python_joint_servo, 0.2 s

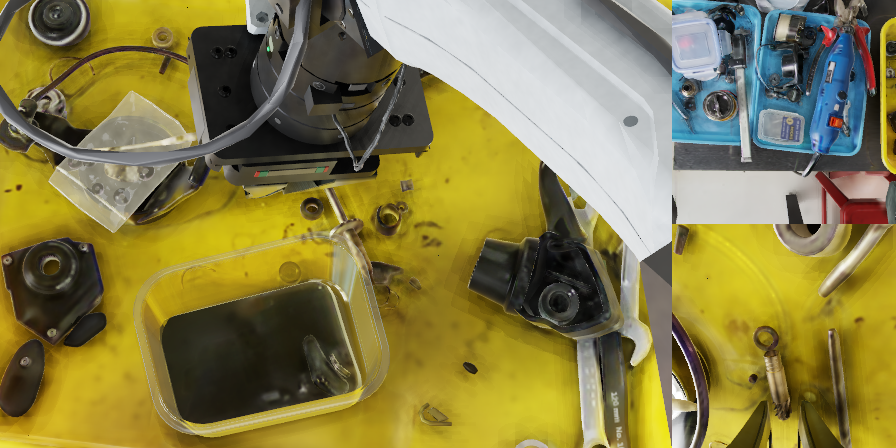R joints 36 136 111 -59 -14 24, 362 8 15, -7 26 -96, 22 -94 -27, 16. L joints 12 78 99 -85 7 12, 276 351 304, 46 -2 -89, -2 -100 1, 98. Camera 55 -42 764, 35 2 -94, 4 -100 -1
right.servo_j([0.633, 2.377, 1.932, -1.030, -0.250, 0.413])
right.gripper.move(0.016)
left.servo_j([0.216, 1.360, 1.731, -1.479, 0.113, 0.206])
left.gripper.move(0.098)

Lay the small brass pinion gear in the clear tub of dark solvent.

right.servo_j([0.633, 2.382, 1.929, -1.028, -0.247, 0.415])
right.gripper.move(0.017)
